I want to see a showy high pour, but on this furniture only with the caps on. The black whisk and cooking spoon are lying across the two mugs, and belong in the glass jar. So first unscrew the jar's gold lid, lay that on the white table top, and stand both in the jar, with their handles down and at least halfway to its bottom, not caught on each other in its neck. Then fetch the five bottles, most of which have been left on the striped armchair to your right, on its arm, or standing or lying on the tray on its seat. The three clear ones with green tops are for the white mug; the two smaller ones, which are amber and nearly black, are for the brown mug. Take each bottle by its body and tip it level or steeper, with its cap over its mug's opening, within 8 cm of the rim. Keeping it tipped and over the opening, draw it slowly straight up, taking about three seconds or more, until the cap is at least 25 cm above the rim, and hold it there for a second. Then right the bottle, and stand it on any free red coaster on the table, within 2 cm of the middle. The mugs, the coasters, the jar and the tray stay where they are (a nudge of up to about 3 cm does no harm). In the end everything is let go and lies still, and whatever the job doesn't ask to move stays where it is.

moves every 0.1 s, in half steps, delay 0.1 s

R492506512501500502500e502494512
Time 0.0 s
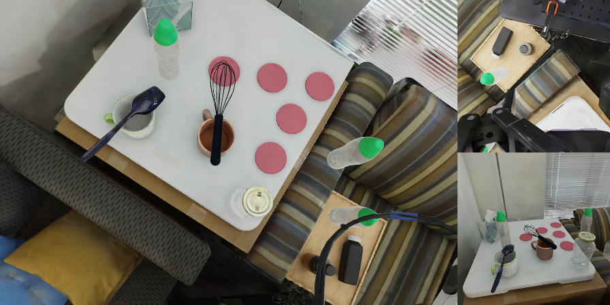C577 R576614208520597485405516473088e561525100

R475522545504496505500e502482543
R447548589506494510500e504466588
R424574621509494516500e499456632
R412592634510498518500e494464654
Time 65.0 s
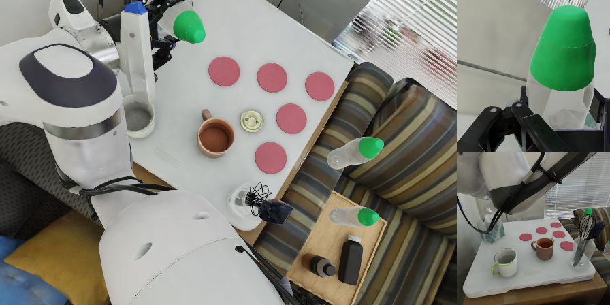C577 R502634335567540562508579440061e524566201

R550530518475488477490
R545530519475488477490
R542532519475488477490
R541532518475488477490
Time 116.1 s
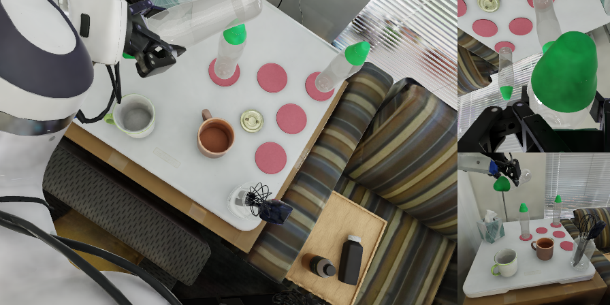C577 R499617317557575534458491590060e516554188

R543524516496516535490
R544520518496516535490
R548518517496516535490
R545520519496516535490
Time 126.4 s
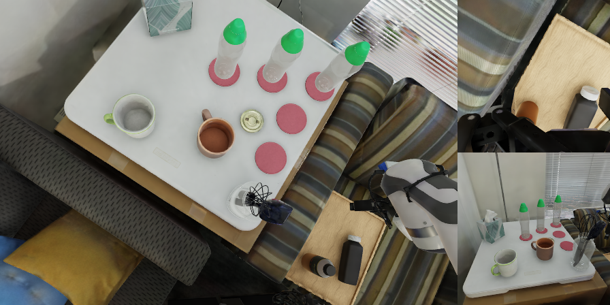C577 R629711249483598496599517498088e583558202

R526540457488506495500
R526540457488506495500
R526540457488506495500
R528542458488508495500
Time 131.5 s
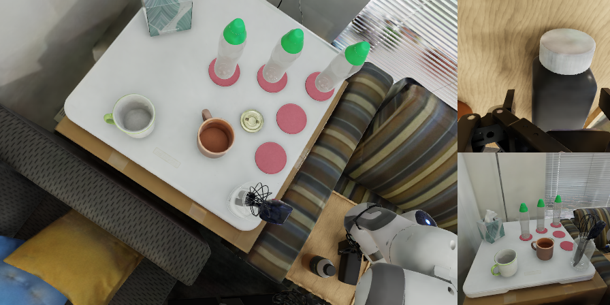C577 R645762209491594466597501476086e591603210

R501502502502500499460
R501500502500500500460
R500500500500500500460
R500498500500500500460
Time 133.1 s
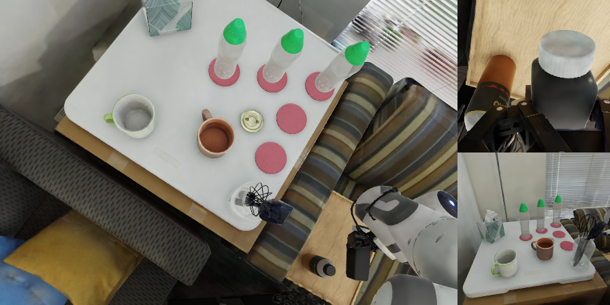C577 R634732220487593464599509489053e581576210

R448420541495484510490
R450422540495484510490
R451424538495484510490
R453422540496482511490
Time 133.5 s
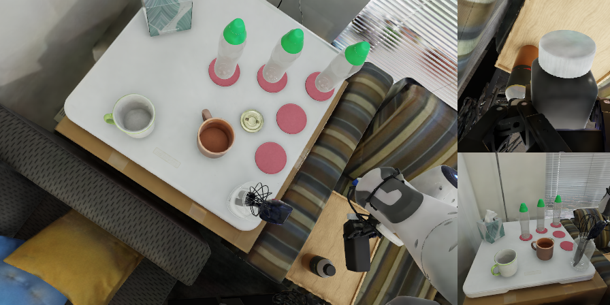C577 R624716229485591461599516500053e573565208

R453424540495480510490
R452424543496480508490
R452426543495476507490
R452426543495474507490
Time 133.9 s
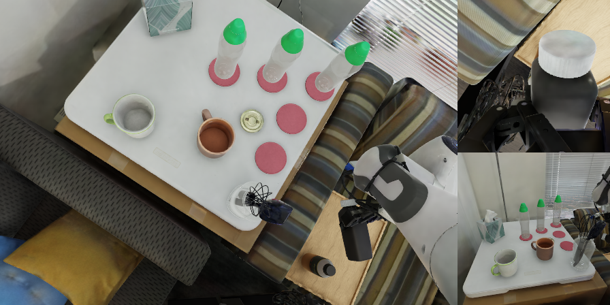C577 R613701238485589457596523515053e568557204

R455430540495474504490
R455436540498472501490
R456448535500472500490
R455454533500472497490
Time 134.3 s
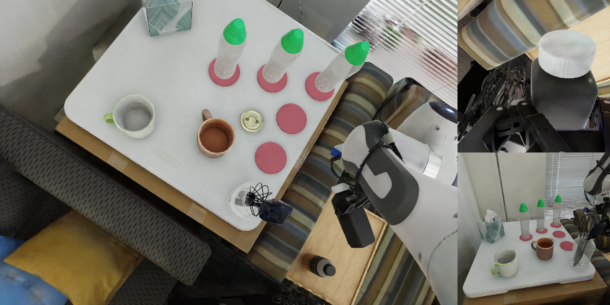C577 R604688247492588454590526534053e562551201

R456462532499474496490
R456464532500474494490
R453468532500476494490
R452470530502474493490
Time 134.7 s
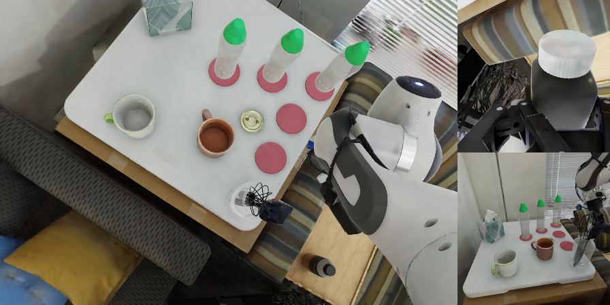C577 R594681255503589454583523551053e555548198

R451474531502476493490
R449476533504476492490
R451478531502478490490
R451478531502478490490
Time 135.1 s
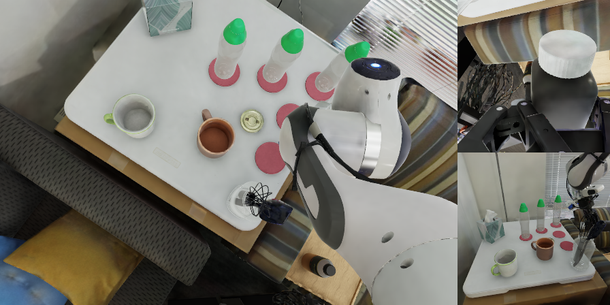C577 R584677262516589458573518566053e549546196

R446480532501478492490
R449480533504478492490
R449480533504478492490
R449484533504478492490
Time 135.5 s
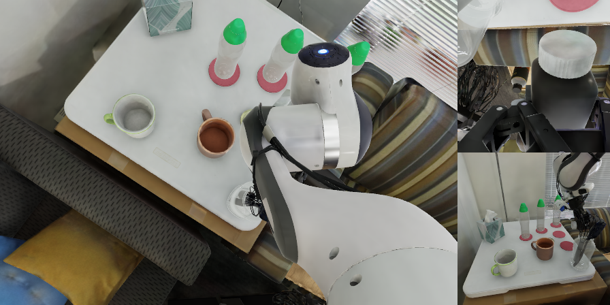C577 R573673269527589464561513578053e543546195

R446484532502480490490
R447486534502480490490
R447488534502478490490
R447488534504478492490
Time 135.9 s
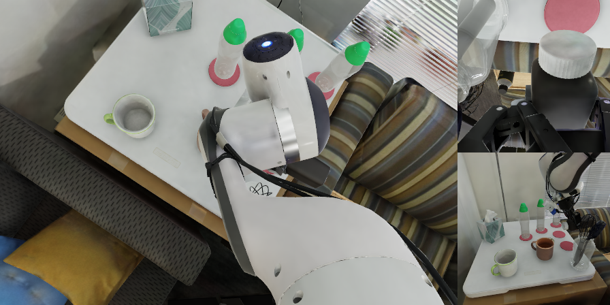C577 R561671276537588471548508587053e537547194

R447490534502478490490
R446492535502478490490
R447498534504478489490
R455498530504482492490
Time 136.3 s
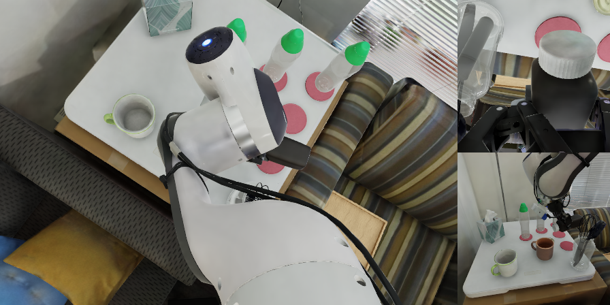C577 R549670283546586480533504594053e531550194

R471498522503488495490
R479502518502490496490
R482506515502488496490
R478508514502488496490
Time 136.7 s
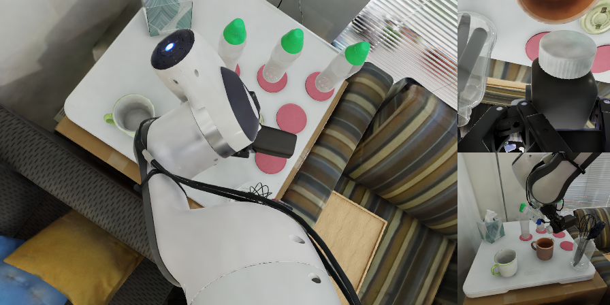C577 R543671287550585486524501597053e528553194

R482506513502492496490
R489500512500494497490
R493498511
R495504504500496497490
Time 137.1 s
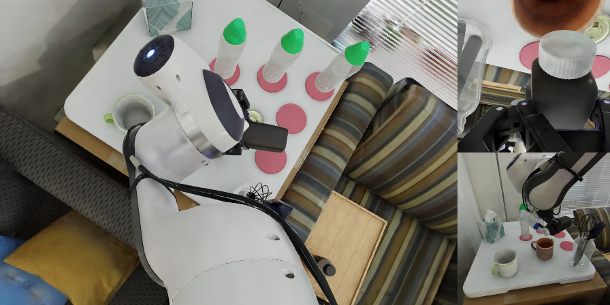C577 R539673289552585490518500598053e525555195

R497508503e486508499
R495512504500496497490
R497508505502496499490
R498500504
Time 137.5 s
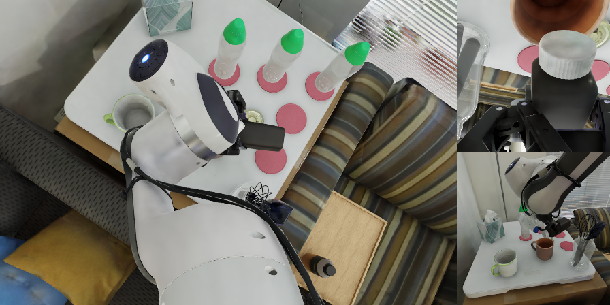C577 R538675289553584491516500599053e524556195

R503494503
R503494500
R500494500
R500496500
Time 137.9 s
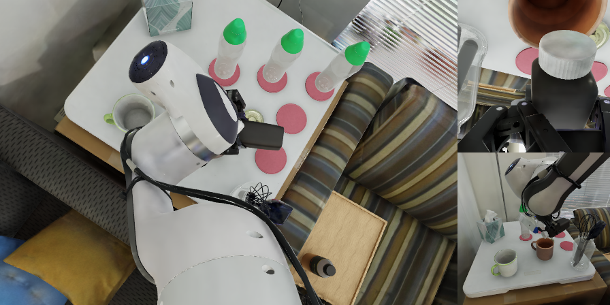C577 R538675290553584492515500599053e523557195

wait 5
R500494500
R500488500
R500480500
R499478498
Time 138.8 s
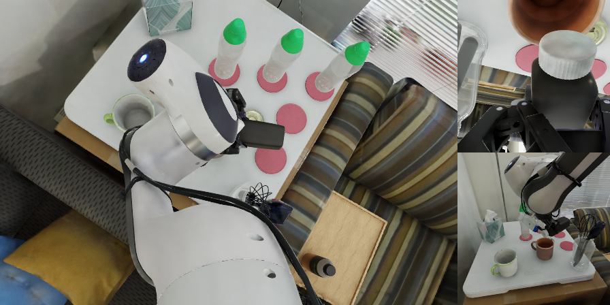C577 R538673290554584492515500599053e524556194

R502476499
R502476499
R502474499
R499474498
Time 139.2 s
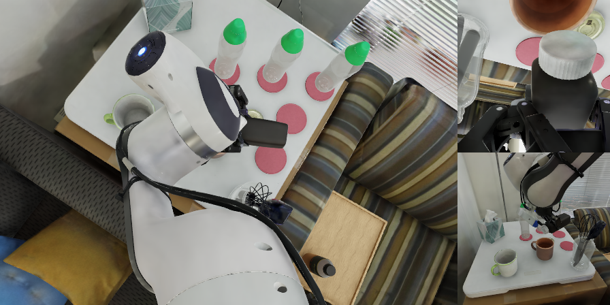C577 R538668290554584492515499599053e524553193

R499472498
R500472500
R500474500
R500474500
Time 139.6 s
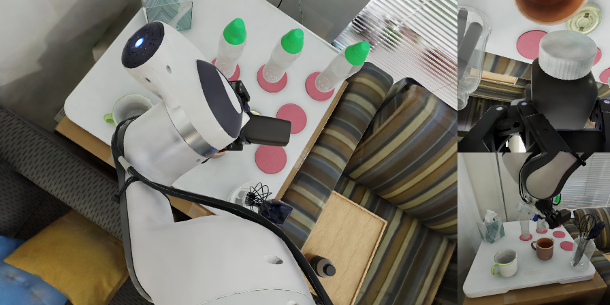C577 R538663290554584492515499599053e525551191

R500474500
R500472500
R500472500
R500474500
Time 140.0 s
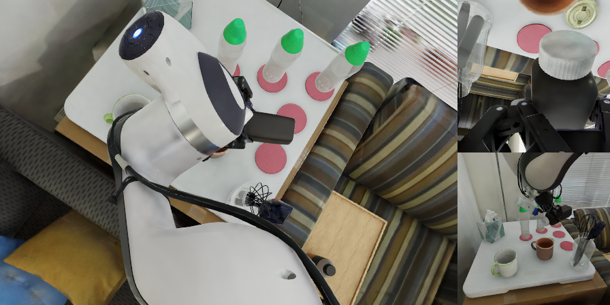C577 R538657290554584492515499599053e526548190

R500474500
R500474500
R498472501
R498472501
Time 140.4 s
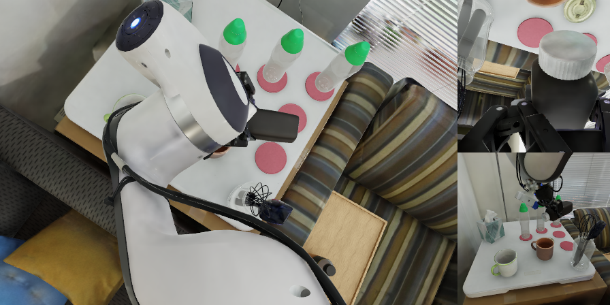C577 R538652290554584492515499599053e527546188

R500472500
R500474500
R500472500
R498472501
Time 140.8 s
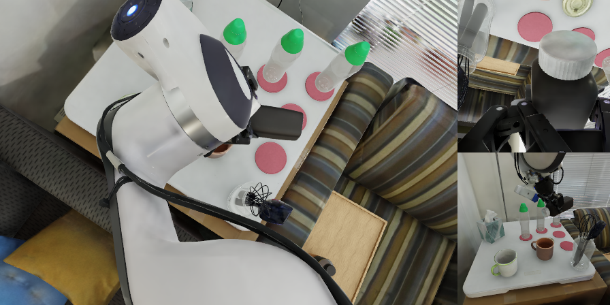C577 R538646290554584492515499599053e528544187

R500472500
R498474501
R500474500
R498472501
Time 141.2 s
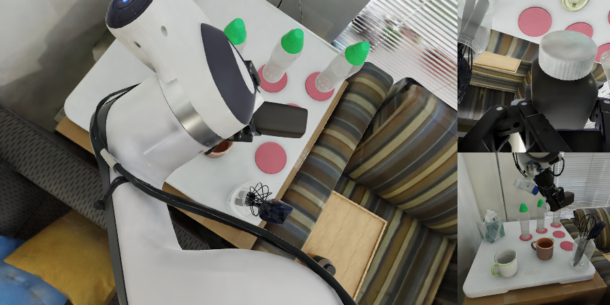C577 R538641290554584492515499599053e528543185

R500472500
R498472501
R500474500
R498472501
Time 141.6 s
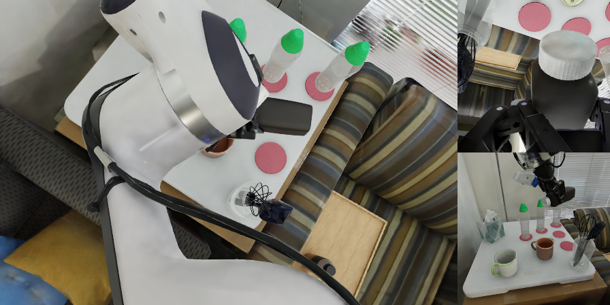C577 R538635290554584492515499599053e529541184

R498472501
R498472501
R501474502
R501474502
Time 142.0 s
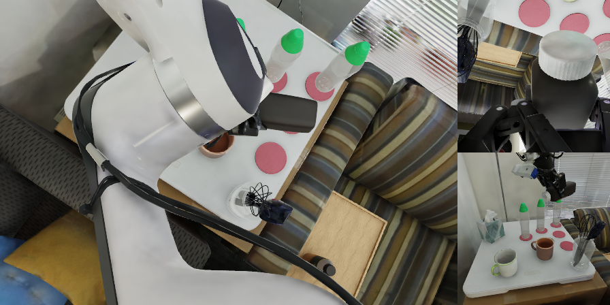C577 R538630290554584492515500599053e530540183

R498472501
R498472501
R498472501
R500472500
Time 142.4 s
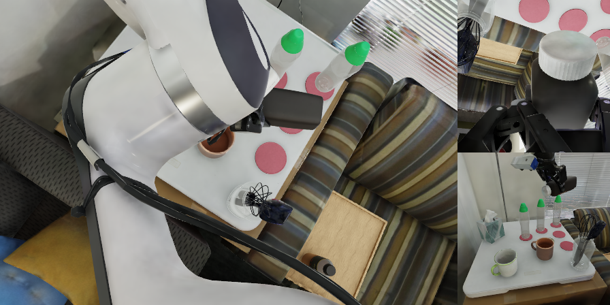C577 R538624290554584492515499599053e531539182

R500474500
R498476501
R500482503
R500486503
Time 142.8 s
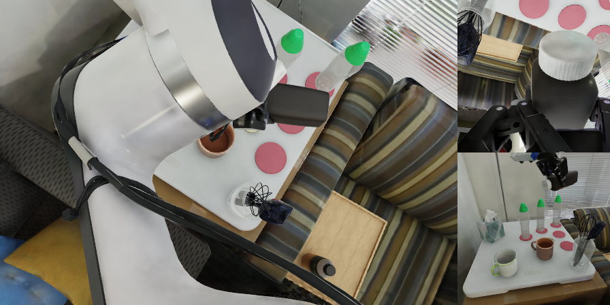C577 R538619290554584492515499599053e531538181

R498494501
hold
hold
hold
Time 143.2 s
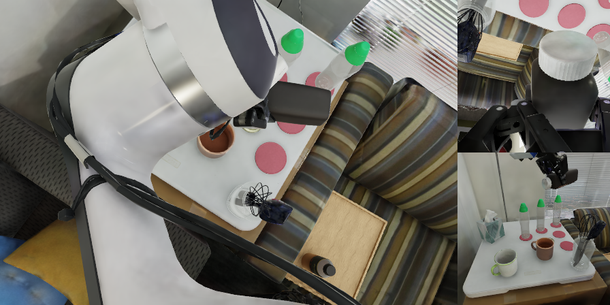C577 R538618290554584492515500599053e532538181

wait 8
R504510502499500508490
R510518502499498517490
R518532503497498531490
R520536502495500538490
R517538501492500541490
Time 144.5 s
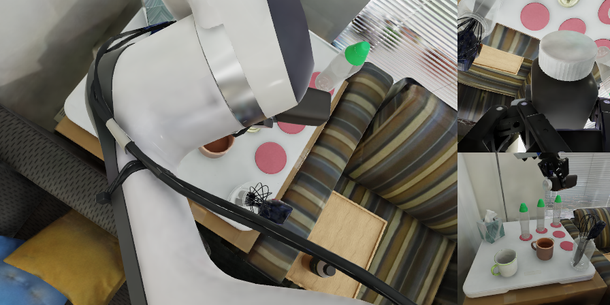C577 R540622291541591491514503599053e535536182

R515538503491498539490
R511538501491498539490
R513538500491500539490
R516540500493500538490
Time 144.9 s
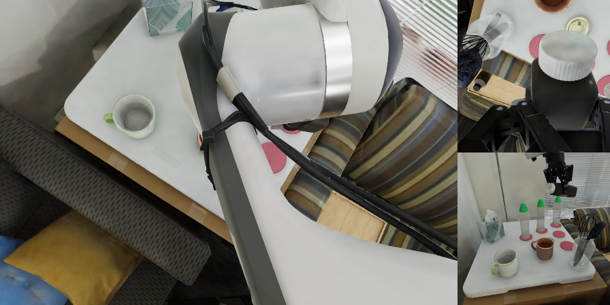C577 R544630291515598485511513599053e543536184

R513540500494500539490
R513542497495500541490
R516542497497500539490
R519544497499500540490
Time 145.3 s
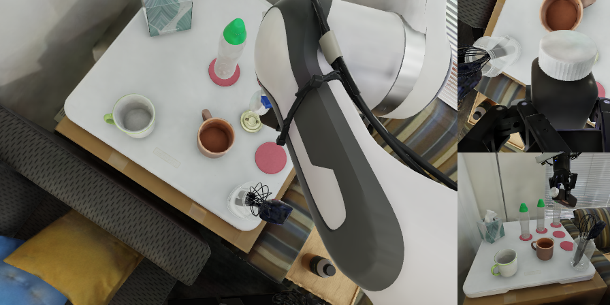C577 R548639290488597480505520598053e549538188

R513544497499500540490
R513544494502502540490
R515544493502502540490
R514544491505502540490
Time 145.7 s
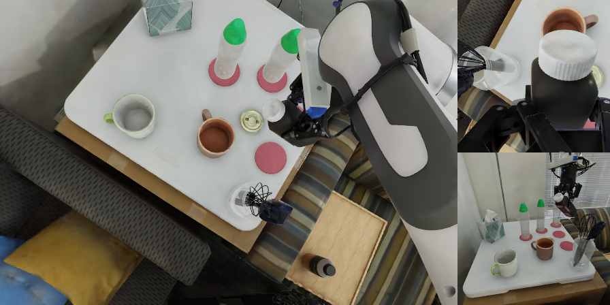C577 R552648289462590481500521598053e557541193

R512544493505504540490
R511546491507504539490
R509546489507504539490
R508546491509504539490
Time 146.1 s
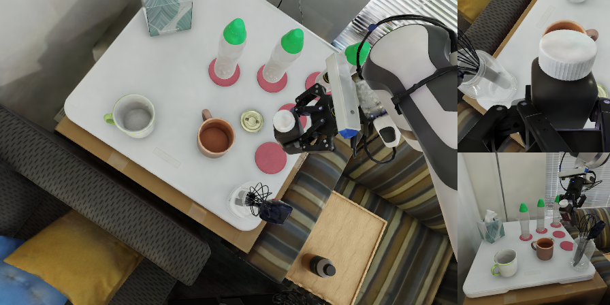C577 R555658287438577485496516599053e566547197

R508546491509504539490
R508548491509506539490
R508548491509506539490
R506552492509506539490
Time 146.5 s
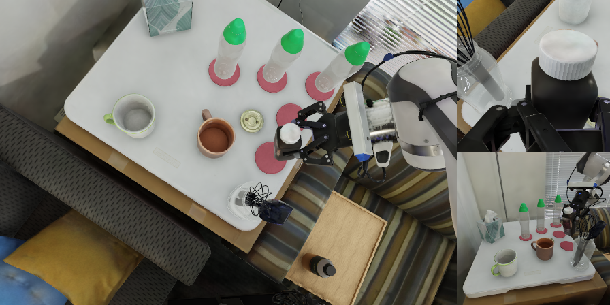C577 R557669284419558491495508600053e576555202

R506548492508504535490
R502528499505502522490
R498520501504502515490
R494516502503502513490
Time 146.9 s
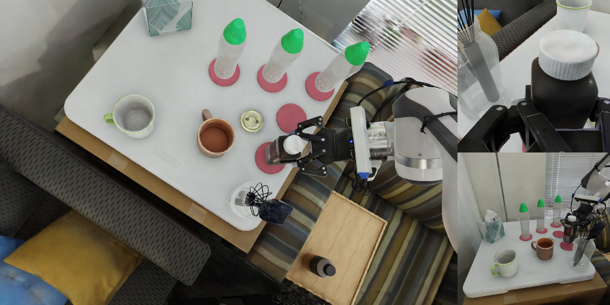C577 R559678283409541496496502600053e585568206

R499526498502502514490
R504526499502502512490
R501510504500502506490
R495504504
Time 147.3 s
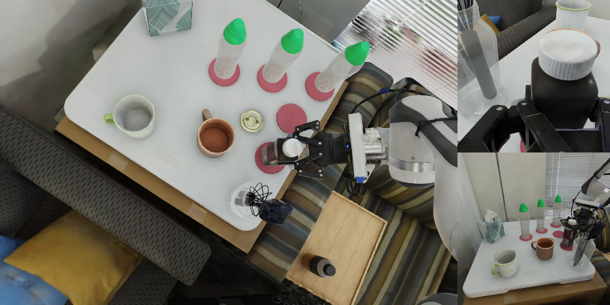C577 R559683282406535497497500600053e588574207

R494510502
R498514501
R498508501
R498504501
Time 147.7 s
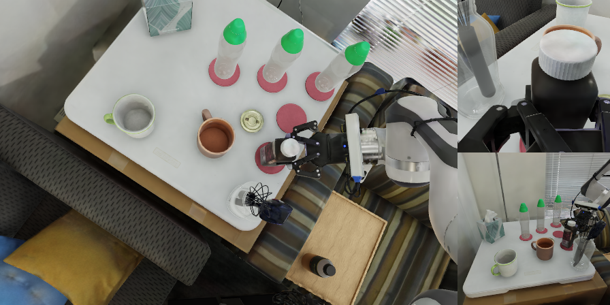C577 R559686282406535497497501600053e588576208

R498506501
R498504501
R500504503
R498504501
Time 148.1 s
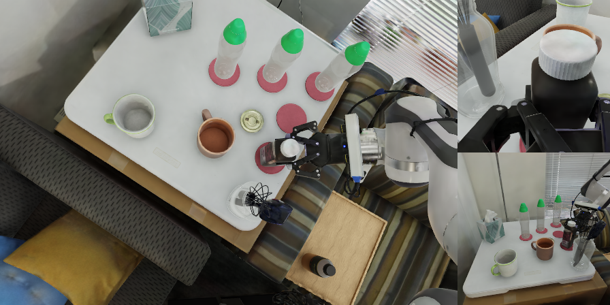C577 R559686282406534497497501600053e588576208

R498504501
R498504501
R498504501
R498504501
R498504501
R498504501
R500504503500500500535
R501504502500500500535
R501504502500500500535
R502498499500500500528
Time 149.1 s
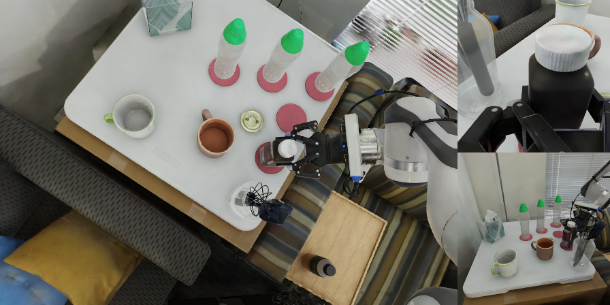C577 R559687283406534497497501600064e588577208

R500494500500500500519
R502496499500500500510
hold
hold
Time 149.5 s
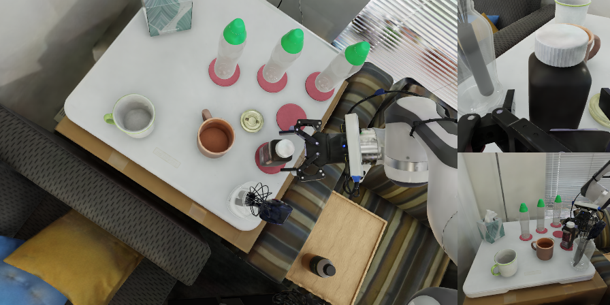C577 R559687283406534497497501600088e588577208

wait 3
R508492501
R518486500
R540472501
R552462500
